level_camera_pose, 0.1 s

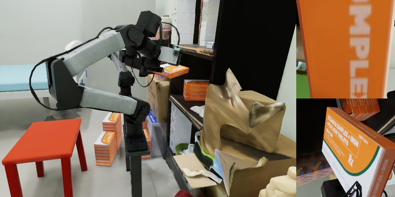R 66 112 783, 48 43 76, -23 90 -36, 79. L 50 172 878, 81 17 -56, 14 -98 -10, 20. Camera 913, 0 33 94, 100 0 0
R516528446548543576477590464079 L513543470581517444514402490020

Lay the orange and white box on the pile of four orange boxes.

L514537468583501445501400499000
